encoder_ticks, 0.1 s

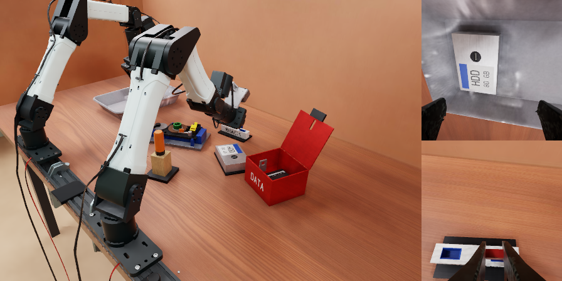R joints 19 125 70 21 9 6, 537 -92 65, 82 12 -56, 15 -99 1, 17. L joints 13 131 120 -69 -1 104, 469 373 123, 16 6 -99, -99 -1 -16, 86. Camera -183 -695 521, 60 62 -50, 72 -70 0
2267,3465,2839,2284,2146,2111,17,2200,3541,3409,1264,2039,3233,86

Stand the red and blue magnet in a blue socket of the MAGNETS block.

2262,3469,2834,2296,2155,2121,0,2200,3541,3409,1264,2039,3233,87
